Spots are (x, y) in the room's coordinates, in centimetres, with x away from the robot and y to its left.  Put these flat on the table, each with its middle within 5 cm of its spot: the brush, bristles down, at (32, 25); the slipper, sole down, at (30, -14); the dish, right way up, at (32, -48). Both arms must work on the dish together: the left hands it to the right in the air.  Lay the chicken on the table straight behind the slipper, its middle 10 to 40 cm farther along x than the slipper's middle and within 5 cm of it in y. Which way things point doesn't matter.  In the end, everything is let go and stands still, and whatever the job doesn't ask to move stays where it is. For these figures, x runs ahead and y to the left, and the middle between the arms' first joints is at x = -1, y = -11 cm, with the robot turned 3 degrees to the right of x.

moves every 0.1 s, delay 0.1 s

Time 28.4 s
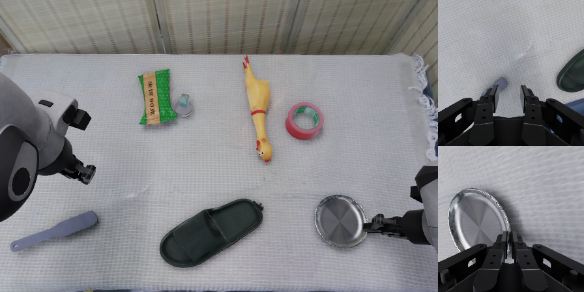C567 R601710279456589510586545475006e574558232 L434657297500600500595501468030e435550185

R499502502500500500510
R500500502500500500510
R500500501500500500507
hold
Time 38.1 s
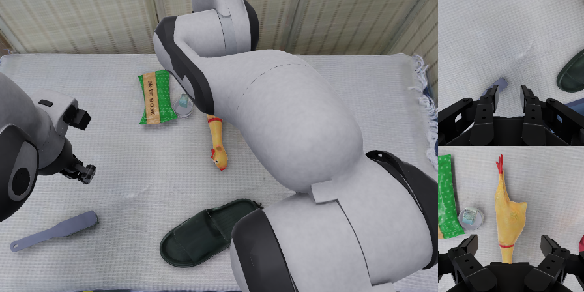C567 R502680370499600500600501510085e535584259 L434657297499600500595501468030e435550185

hold
hold
hold
hold
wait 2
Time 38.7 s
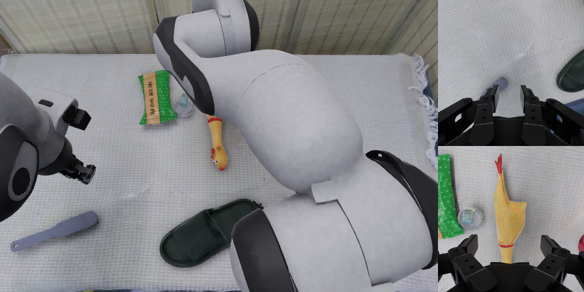C567 R502680370500600499600500510085e535584259 L434657297499600500595501468030e435550185

hold
hold
hold
hold
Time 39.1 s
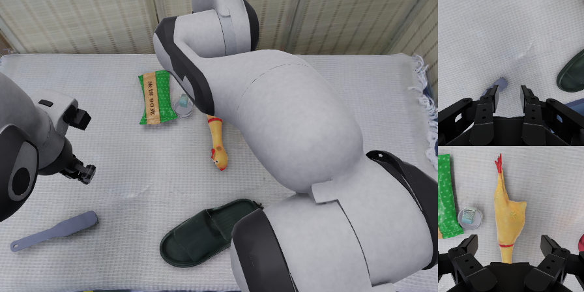C567 R502680370500600499600500510085e535584259 L434657297499600500595501468030e435550185

hold
hold
hold
hold
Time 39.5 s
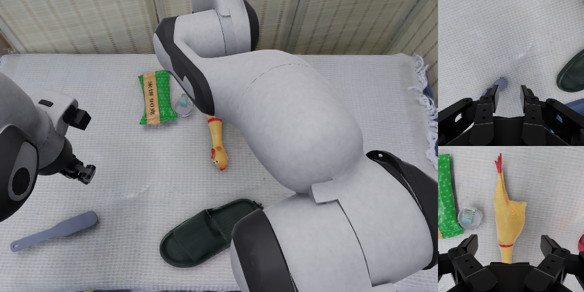C567 R502680370500600499600500510085e535584259 L434657297499600500595501468030e435550185

hold
hold
hold
hold
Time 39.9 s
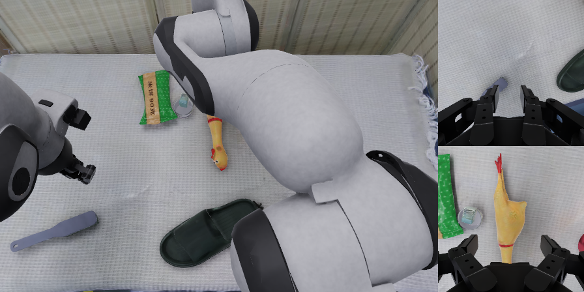C567 R502680370500600499600500510085e535584259 L434657297499600500595501468030e435550185

done
